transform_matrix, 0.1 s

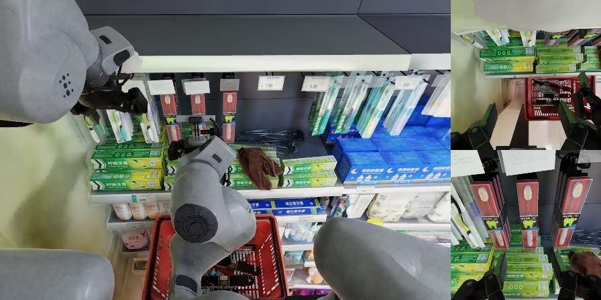R 396 40 271, 96 3 -29, 3 -100 0, 69. L 345 211 377, 46 0 -89, 1 -100 0, 88. Camera -151 0 733, 73 -5 -68, -5 -100 1
right matrix: 0.289 0.030 0.957 0.396 0.009 -1.000 0.028 0.040 0.957 0.001 -0.289 0.271; gripper: 0.069
left matrix: 0.888 0.006 0.459 0.345 0.006 -1.000 0.003 0.211 0.459 0.000 -0.888 0.377; gripper: 0.088

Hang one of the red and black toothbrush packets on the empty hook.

right matrix: 0.136 0.002 0.991 0.410 0.001 -1.000 0.002 0.072 0.991 0.001 -0.136 0.271; gripper: 0.068
